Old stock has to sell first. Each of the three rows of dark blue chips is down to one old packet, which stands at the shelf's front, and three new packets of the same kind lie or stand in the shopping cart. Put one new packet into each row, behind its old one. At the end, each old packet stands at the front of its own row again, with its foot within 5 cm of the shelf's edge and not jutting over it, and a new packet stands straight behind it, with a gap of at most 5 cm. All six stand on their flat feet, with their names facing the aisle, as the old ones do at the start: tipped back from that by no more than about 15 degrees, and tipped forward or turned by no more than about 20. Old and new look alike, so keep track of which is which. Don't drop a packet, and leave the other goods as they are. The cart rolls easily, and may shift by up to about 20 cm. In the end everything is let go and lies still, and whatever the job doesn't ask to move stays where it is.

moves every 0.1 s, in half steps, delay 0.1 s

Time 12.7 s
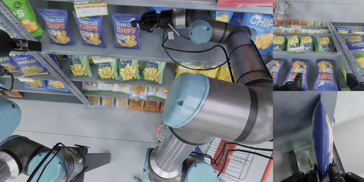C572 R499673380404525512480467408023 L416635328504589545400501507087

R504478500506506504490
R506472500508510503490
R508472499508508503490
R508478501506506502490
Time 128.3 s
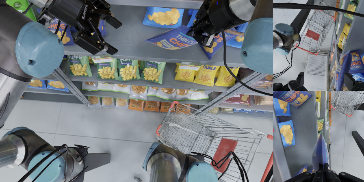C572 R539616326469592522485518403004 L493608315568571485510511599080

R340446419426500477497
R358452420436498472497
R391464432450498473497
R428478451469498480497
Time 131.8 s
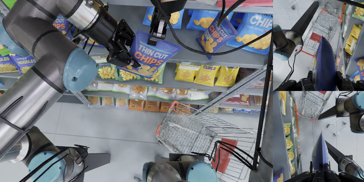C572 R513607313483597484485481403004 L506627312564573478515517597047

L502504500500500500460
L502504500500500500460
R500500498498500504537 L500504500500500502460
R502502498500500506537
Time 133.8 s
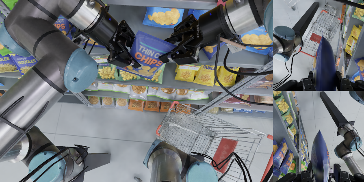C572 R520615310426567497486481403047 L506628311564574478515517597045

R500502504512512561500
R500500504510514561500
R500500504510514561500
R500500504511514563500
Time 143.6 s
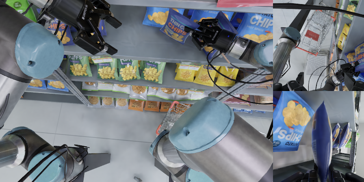C572 R551656363416511553448511415023 L493608315568572486510511599081

R415536574472478502490
R403538579470478502490
R391538580468478502490
R381538581468478502490
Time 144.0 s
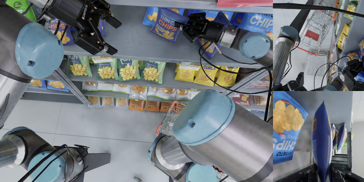C572 R542660372411515544456500410023 L493608315568572486510511599081

R373536577468480502490
R367536572470480500490
R364534566470482500490
R366530558472484500490
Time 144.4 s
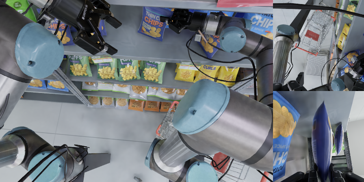C572 R528665382408519534464487408023 L493608315568572486510511599081

R369528549474486500490
R379524541478488500490
R392520532482490499490
R411516522486492499490
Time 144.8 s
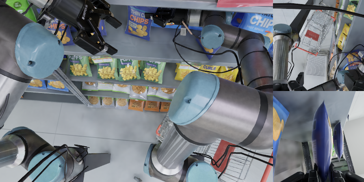C572 R512668388406522526469477408023 L493608315568572485510511599081

R433512515490494499490
R457506509494496500490
R474504506
R486502503
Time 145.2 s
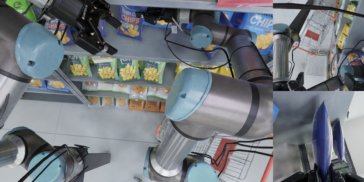C572 R504670390405524522471472408023 L493608315568572485510511599081

R492500503
R494498500
R496498500
R496498500
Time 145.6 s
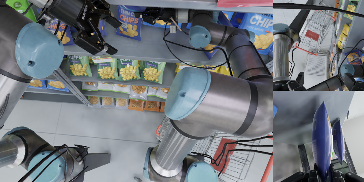C572 R503670390405523522472472408023 L493608315568572485510511599081

hold
hold
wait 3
R502506500502496500490
R500512500506490502490
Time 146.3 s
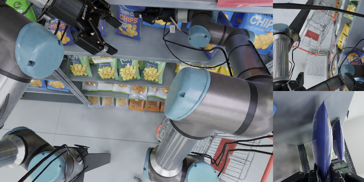C572 R502670390405523522472472408023 L493608315568572485510511599081

R500514500504490502515
R500514498504492502515
R500510498502496500515
R500506498502498500515
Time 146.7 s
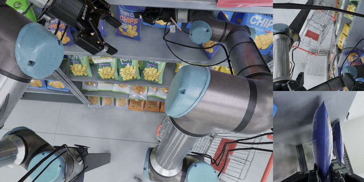C572 R502671390404523519476474407025 L493608315568572485510511599081

R502504500500500500512
hold
R512496497502502500500
R522490496504504500500
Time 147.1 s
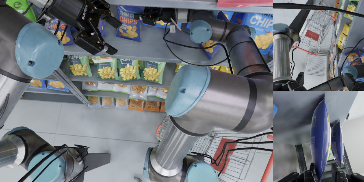C572 R502672390404523518476474406038 L493608315568572485510511599081

R530482494506506500500
R538474493508508499500
R538472493508510499500
R540472493508510499500
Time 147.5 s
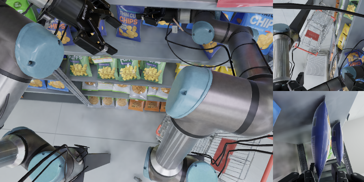C572 R505670390405522521474476406038 L493608315568572485510511599081

R540472493508510499500
R542472493508510499500
R542470493510512499500
R542472493510510497500
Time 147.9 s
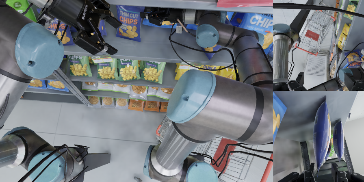C572 R510667389406522525470479407038 L493608315568572485510511599081

R532478496508508499500
R522484496504506500500
R512490497
R506492498
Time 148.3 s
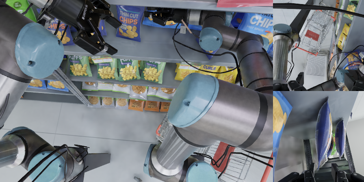C572 R514665389407522529467482407038 L493608315568572485510511599081

R504494500
R502496500
hold
hold
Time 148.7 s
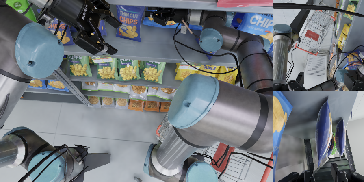C572 R514664389407522530466482408038 L493608315568572485510511599081

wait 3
R516498499502502498500
R560492494504512498500
R625482481506526496500
R696474462508544495500
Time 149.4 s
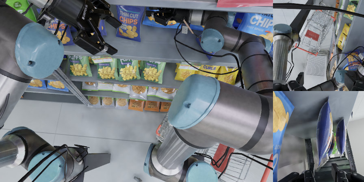C572 R517664388408521532464483408038 L493608315568572485510511599081

R758468438512560493500
R715476445510550493500
R739476419509560491500
R751480394511568489500
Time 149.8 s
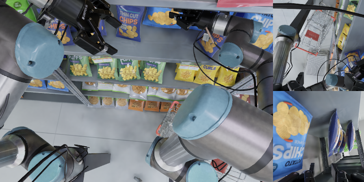C572 R543660383417522551446488417038 L493608315568572485510511599081

R700486410509556491500
R712492385509564489500
R707498369509568489500
R706504353509572487500
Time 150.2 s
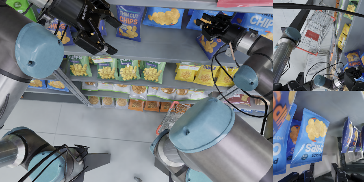C572 R570658371433522571426493433038 L493608315568572485510511599081

R690510350509572487500
R655514367507564487500
R613514396505548492500
R569510431504532494500
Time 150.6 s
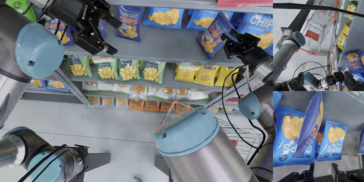C572 R593659354458522588410500457038 L493608315568572485510511599081

R539508459502518496500
R521504480500510498500
R509502491
R504502496
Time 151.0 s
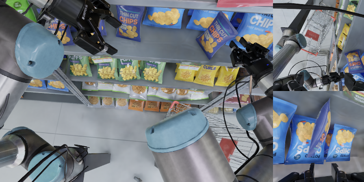C572 R599659348468522592406502466038 L493608315568572485510511599081

hold
hold
hold
hold
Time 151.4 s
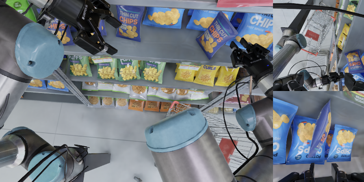C572 R600660347468522592406502467038 L493608315568572485510511599081

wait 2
R513506517493498519500
R537520545480496552500
R548528561473494568500
R542526555476496560500
R531520540483496541500
R518512523490498523500
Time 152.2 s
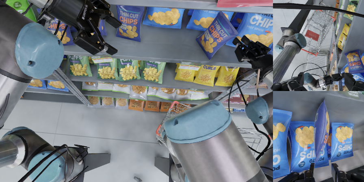C572 R605662353462523590408478467038 L493608315568572485510511599081

R509506511495498512500
R504502506
hold
hold
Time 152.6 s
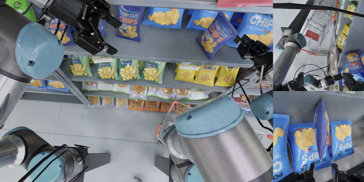C572 R606664355460523589410470467038 L493608315568572486510511599081

hold
hold
hold
hold
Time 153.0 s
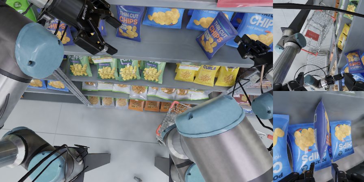C572 R606664355459523588411470467038 L493608315568572486510511599081

R493506509
R489512517
R484520523500498500500
R482526527500496502505
R480528529500496502506
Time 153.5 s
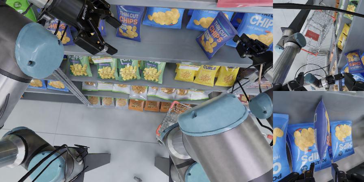C572 R605664357459522588411470466038 L493608315568572486510511599081

R480528531500496502506
R480528531500496502509
R480528529500496502505
R482526527
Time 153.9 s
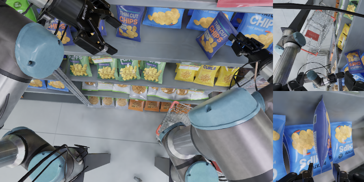C572 R603668360457522588411470465044 L493608315568572486510511599081

R484524525
R486522523500496502500
R487520521
R487518519
